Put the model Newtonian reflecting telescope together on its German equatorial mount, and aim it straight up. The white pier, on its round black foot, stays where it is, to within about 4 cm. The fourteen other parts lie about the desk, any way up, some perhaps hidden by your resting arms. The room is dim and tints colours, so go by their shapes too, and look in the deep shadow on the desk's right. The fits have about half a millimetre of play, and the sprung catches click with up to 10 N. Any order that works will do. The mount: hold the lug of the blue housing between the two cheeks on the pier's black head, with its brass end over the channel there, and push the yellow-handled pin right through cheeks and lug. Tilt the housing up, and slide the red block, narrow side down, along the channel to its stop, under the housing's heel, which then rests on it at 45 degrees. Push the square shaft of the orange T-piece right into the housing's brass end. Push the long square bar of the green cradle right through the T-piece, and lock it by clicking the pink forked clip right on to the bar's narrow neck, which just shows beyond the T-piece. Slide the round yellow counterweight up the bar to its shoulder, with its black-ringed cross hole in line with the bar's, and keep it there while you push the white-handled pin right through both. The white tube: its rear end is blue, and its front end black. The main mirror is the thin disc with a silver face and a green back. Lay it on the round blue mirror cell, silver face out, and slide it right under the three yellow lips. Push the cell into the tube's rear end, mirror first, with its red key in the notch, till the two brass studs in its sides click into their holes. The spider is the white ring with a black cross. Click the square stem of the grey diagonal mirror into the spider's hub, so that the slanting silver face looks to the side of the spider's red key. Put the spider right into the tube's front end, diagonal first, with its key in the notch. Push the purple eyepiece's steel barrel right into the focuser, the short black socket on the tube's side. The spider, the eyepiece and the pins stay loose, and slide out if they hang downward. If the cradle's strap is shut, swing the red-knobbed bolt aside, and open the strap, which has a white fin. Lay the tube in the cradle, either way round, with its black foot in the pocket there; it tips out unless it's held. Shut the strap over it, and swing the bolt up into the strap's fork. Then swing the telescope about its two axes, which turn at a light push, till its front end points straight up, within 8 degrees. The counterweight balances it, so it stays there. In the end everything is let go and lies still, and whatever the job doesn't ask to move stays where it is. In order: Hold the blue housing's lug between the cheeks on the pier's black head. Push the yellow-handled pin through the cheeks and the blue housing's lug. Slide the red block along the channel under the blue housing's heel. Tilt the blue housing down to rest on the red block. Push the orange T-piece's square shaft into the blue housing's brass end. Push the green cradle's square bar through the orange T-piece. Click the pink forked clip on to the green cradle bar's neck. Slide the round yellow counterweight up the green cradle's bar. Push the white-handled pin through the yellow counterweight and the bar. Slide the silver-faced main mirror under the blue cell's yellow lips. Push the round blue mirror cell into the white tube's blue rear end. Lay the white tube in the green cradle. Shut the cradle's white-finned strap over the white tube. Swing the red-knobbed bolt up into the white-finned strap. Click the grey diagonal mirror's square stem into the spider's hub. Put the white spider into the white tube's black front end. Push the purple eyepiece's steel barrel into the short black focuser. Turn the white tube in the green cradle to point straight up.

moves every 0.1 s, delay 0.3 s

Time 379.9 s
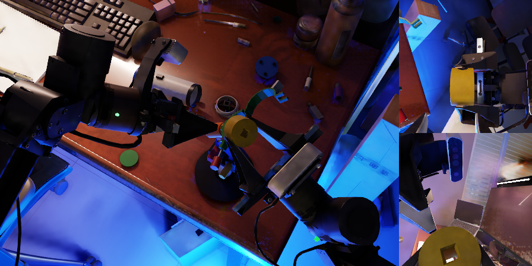C562 R512633321433458561573478565042 L502631321589546507539434436040

R501498499 L507503499
R501498499 L506503500
R500498499 L503501501
hold
